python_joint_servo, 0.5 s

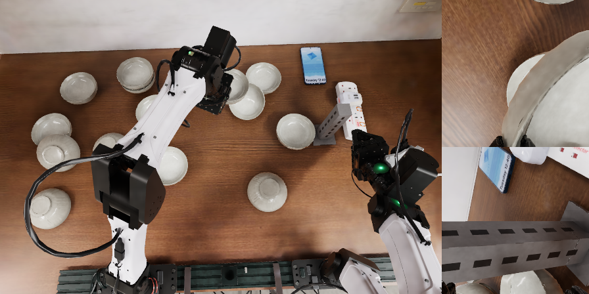R joints -27 63 23 7 -25 61, 319 -331 141, 88 3 -48, -46 -26 -85, 51. L joints -28 125 118 -64 1 -90, 449 21 155, 28 -17 -95, 84 -43 32, 10. Camera 66 24 793, 36 0 -93, -4 -100 -1
right.servo_j([-0.479, 1.097, 0.403, 0.130, -0.441, 1.063])
right.gripper.move(0.051)
left.servo_j([-0.480, 2.185, 2.065, -1.114, 0.026, -1.567])
left.gripper.move(0.010)

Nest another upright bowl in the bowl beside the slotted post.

right.servo_j([-0.479, 1.097, 0.402, 0.134, -0.444, 1.062])
right.gripper.move(0.052)
left.servo_j([-0.800, 2.268, 2.148, -1.062, 0.008, -1.582])
left.gripper.move(0.000)
